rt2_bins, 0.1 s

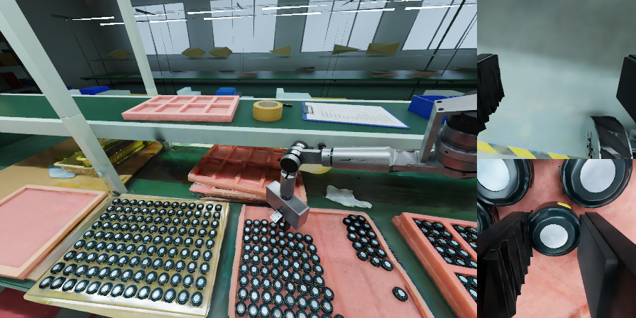R 729 -153 31, 6 -9 -99, 83 56 0, 28. L 404 450 -331, 22 1 -97, 1 -100 -1, 72. Base. Camera 367 -1 585, 82 2 -57, 1 -100 -2

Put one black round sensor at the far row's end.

0 128 128 128 128 128 128 162 128 128 128 128 128 128 0 128 128 128
